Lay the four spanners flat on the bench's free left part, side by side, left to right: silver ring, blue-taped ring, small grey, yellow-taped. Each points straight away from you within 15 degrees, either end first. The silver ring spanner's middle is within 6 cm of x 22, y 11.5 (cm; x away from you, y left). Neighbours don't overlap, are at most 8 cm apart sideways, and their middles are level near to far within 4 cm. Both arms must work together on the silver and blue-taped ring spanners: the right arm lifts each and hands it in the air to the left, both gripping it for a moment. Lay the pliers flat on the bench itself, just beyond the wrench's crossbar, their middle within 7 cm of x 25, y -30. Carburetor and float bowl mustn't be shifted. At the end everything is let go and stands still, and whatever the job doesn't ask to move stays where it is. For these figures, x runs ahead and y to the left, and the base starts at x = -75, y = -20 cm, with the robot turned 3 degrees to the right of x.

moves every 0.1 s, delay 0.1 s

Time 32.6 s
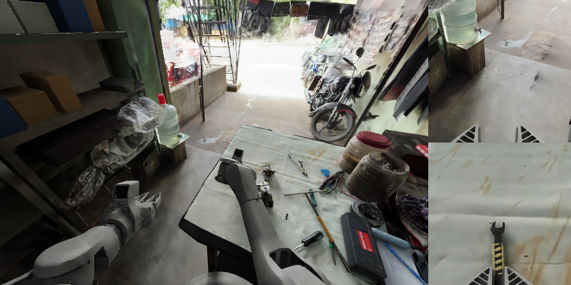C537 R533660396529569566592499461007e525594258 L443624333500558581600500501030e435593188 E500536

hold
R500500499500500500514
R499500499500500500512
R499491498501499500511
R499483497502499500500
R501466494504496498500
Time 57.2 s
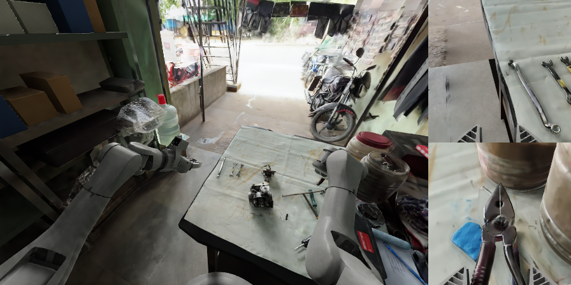C537 R640651378558570541559499419051e549596275 L479634386545565561580500441028e404588262 E500536

R441498510501502500490
R443500507
R450507506500502500490
R456513505e473490495
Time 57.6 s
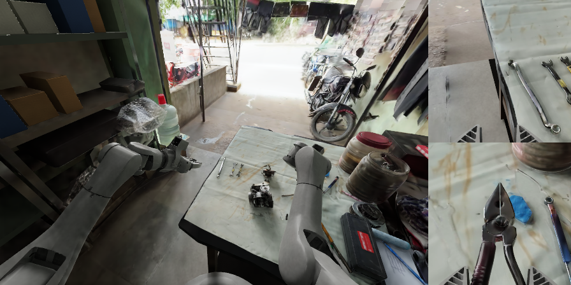C537 R617649382559570541558499418051e535593273 L479634386545565561580500441028e404588262 E500536

R476519501e485495496
R487522502
R498518499
R499511498
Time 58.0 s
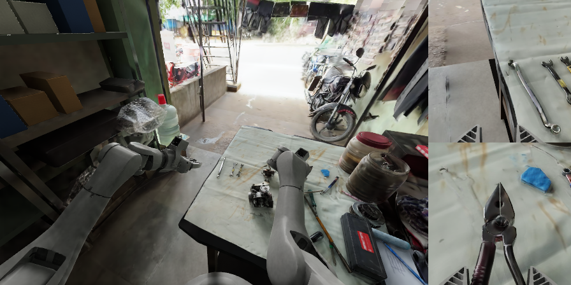C537 R607657383559570540557499418051e529591271 L479634386545565561580500441028e404588262 E500536

R500506498
R500504498
R501503499
R501502500
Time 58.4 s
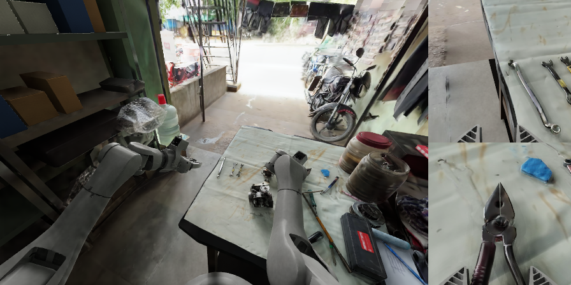C537 R606660382559570540557499418051e529592270 L479634386545565561580500441028e404588262 E500536

hold
R502500500e505503499
R502499500e505503499
R504500499
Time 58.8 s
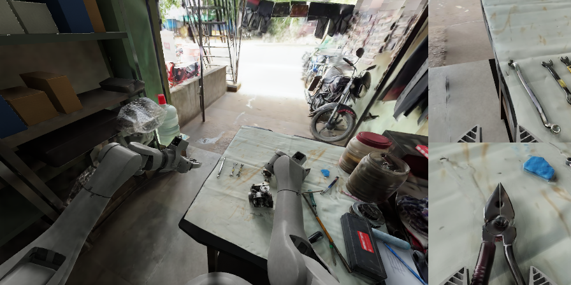C537 R606660382559570540557499418051e530592269 L479634386545565561580500441028e404588262 E500536

R502500499
hold
hold
hold
hold
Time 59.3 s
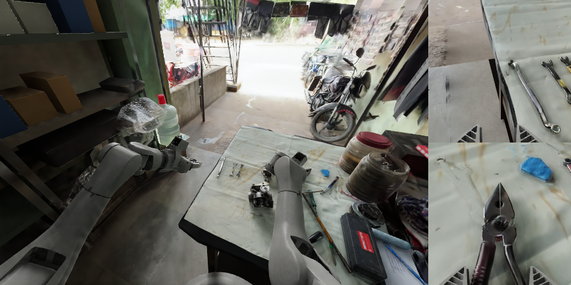C537 R607660382560570540557499418051e530593269 L479634386545565561580500441028e404588262 E500536

hold
hold
hold
hold
R500499500500501501514
